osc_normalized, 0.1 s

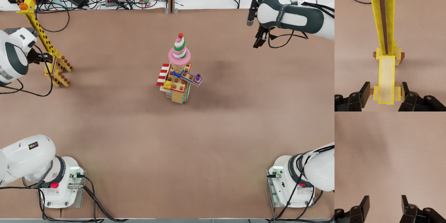R 580 -396 204, 0 0 -100, 96 -30 0, 57. L 483 612 195, 36 1 -93, 2 -100 0, 57. Camera -89 23 1038, 35 1 -94, 0 -100 -1

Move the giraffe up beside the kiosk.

[0.000, 0.000, 0.000, 0.000, 0.000, 0.000, -0.27, 0.017, -0.001, -0.044, -0.001, 0.005, -0.004, -0.27]
